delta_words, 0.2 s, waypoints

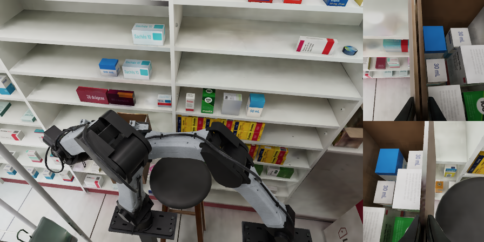R -150 699 517, -5 70 71, 100 8 -2, 7. L -286 702 525, 20 70 69, 98 -13 -16, 13. Camera 886, 0 73 68, 100 0 0

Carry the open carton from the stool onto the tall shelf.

R left 4 up 7 away 9 tipaway 7 cw 2 tipright 1 close 5 L left 4 up 16 away 21 tipaway 10 cw 4 close 6
